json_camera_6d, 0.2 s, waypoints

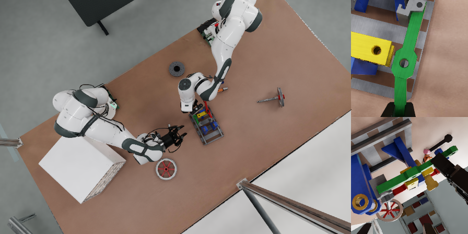R 53 85 1279, 77 -45 45, -34 -89 -31, 51. L 104 -44 1373, 15 38 91, -77 63 -13, 12. Camera 1466, -1 -18 -98
{"right": {"position": [0.053, 0.085, 1.279], "rotation": [-0.540, -0.089, 0.837, -0.338, -0.888, -0.313], "gripper": 0.051}, "left": {"position": [0.104, -0.044, 1.373], "rotation": [0.623, 0.680, -0.386, -0.767, 0.628, -0.133], "gripper": 0.012}}

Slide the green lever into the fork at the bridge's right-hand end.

{"right": {"position": [0.053, 0.085, 1.279], "rotation": [-0.540, -0.089, 0.837, -0.338, -0.888, -0.313], "gripper": 0.051}, "left": {"position": [0.101, -0.038, 1.376], "rotation": [0.626, 0.677, -0.387, -0.765, 0.628, -0.140], "gripper": 0.000}}
